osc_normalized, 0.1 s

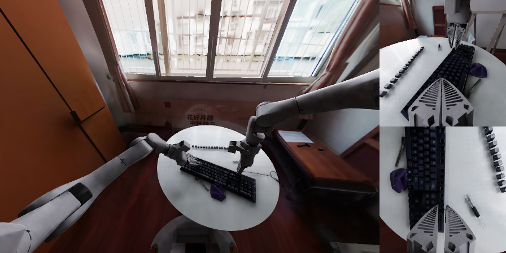R 420 -274 43, -1 0 -100, 90 -43 0, 21. L 475 -38 45, 7 -77 -64, -100 -8 -1, 0. Base. Camera 51 26 633, 82 -1 -57, -1 -100 0

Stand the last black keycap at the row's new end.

[0.003, 0.001, -0.009, 0.000, 0.000, 0.000, 0.65, 0.000, -0.002, 0.000, 0.000, 0.000, 0.000, 1.00, 0.000, 0.000, 0.000]
